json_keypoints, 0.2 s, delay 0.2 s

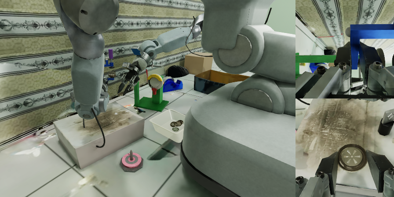R 400 201 193, -11 77 -63, 99 13 -1, 36. L 483 226 251, 71 -71 -1, 0 -1 100, 10. Camera -261 684 518, 64 -65 -40, -71 -70 0
{"right": {"points": [412.8, 108.4, 268.8, 371.9, 197.1, 193.6, 427.2, 204.4, 192.9]}, "left": {"points": [398.3, 310.7, 251.4, 483.2, 225.8, 265.7, 483.2, 226.0, 235.8]}}

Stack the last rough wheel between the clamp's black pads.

{"right": {"points": [489.3, 48.3, 350.3, 441.8, 131.6, 274.7, 484.9, 143.8, 274.4]}, "left": {"points": [398.2, 310.7, 251.2, 483.2, 225.9, 260.7, 483.2, 226.0, 240.7]}}
